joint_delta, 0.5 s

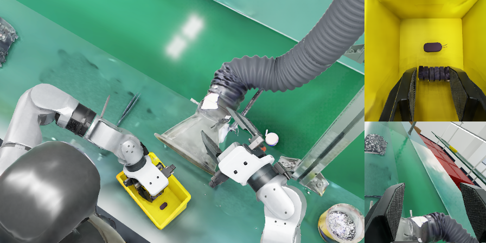R joints -42 -89 20 -7 71 -14 47, 291 -102 344, 37 93 -2, 79 -30 53, 56. L joints -84 46 -96 -16 -51 30 -26, 192 -19 26, -15 -52 -84, -97 25 1, 31. Camera 14 -213 964, 36 24 -90, 55 -83 0

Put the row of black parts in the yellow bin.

R500500500500500500500499 L499500500500500500500511
